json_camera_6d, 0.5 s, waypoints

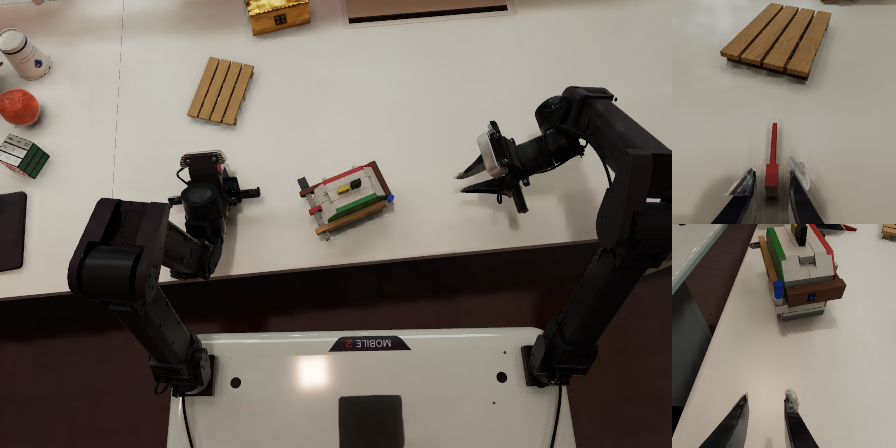R 235 -75 879, -83 34 44, -20 -93 32, 21. L -235 -102 975, -7 -68 73, 100 -9 2, 22. Camera 902, -1 -33 -95
{"right": {"position": [0.235, -0.075, 0.879], "rotation": [-0.518, -0.177, -0.837, -0.202, -0.925, 0.321], "gripper": 0.021}, "left": {"position": [-0.235, -0.102, 0.975], "rotation": [-0.056, -0.728, -0.684, 0.996, -0.092, 0.016], "gripper": 0.022}}

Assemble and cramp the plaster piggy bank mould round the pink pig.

{"right": {"position": [0.235, -0.075, 0.879], "rotation": [-0.517, -0.178, -0.837, -0.202, -0.925, 0.322], "gripper": 0.022}, "left": {"position": [-0.235, -0.105, 0.979], "rotation": [-0.056, -0.728, -0.683, 0.996, -0.092, 0.017], "gripper": 0.023}}
